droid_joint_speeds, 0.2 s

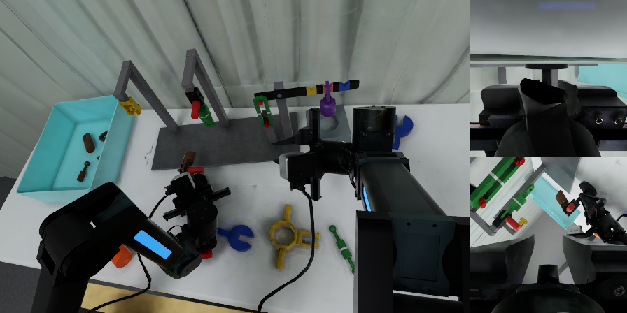R joints 0 123 77 0 -69 -92, 463 -74 174, 19 94 -27, -73 -4 -68, 33. L joints -32 143 51 67 -57 -22, 442 169 31, 84 48 -25, -49 87 0, 26. Camera 165 -189 705, 45 32 -84, 20 -95 -26

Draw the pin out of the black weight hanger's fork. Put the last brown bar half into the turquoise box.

[0.00, 0.00, 0.00, 0.00, 0.00, 0.00, 0.60, -0.01, 0.02, 0.00, 0.07, -0.01, 0.02, 0.67]
